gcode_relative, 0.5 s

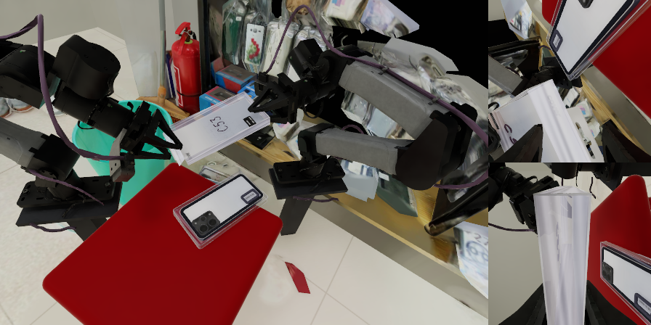R 11 -128 535, -28 94 -22, 7 -21 -98, 22. L -48 53 499, -14 -79 -60, 24 56 -79, 41. Camera -415 2 861, 65 -18 -74, -18 -98 9

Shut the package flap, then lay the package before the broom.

T1 G91 G1 X0.1 Y0.4 Z0.5 A0.4 B0.0 C0.2 S15.7
T2 G91 G1 X0.2 Y0.0 Z0.0 A-0.2 B0.0 C0.0 S40.2
